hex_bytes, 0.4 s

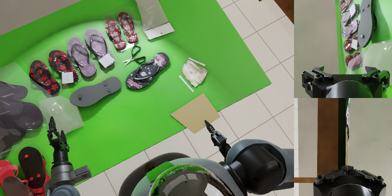R 259 1197 220, -54 0 84, 0 -100 0, 2. L -337 1021 182, -28 36 89, 10 93 -34, 102. Camera 1200, 0 96 27, 100 0 0

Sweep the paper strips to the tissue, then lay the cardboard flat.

8017FA7FA8037F67FFBEF800800800800800800009
